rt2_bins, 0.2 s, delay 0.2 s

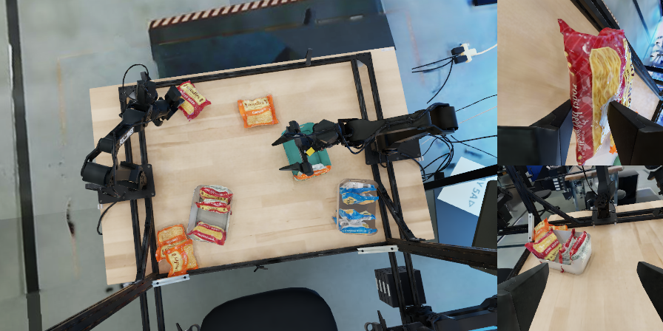R -18 -54 252, -16 91 -37, 98 10 -18, 79. L 262 260 72, 32 -61 -72, 37 -62 69, 27. Camera -209 74 1448, 15 -2 -99, -15 -99 0

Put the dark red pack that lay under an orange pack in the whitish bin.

0 128 128 128 128 128 128 0 129 128 138 128 128 128 255
